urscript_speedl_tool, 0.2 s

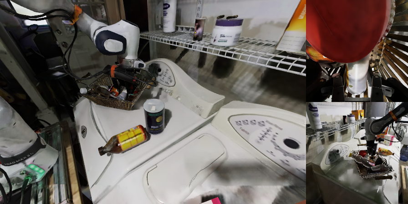R -175 373 555, -25 97 -2, 93 24 -27, 42. Camera 440, -3 61 79, 100 4 0

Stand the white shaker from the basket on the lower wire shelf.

speedl(in_tool([-0.041, -0.020, -0.171, 0.00, 0.00, 0.00]), a=5)
rq_move(248)
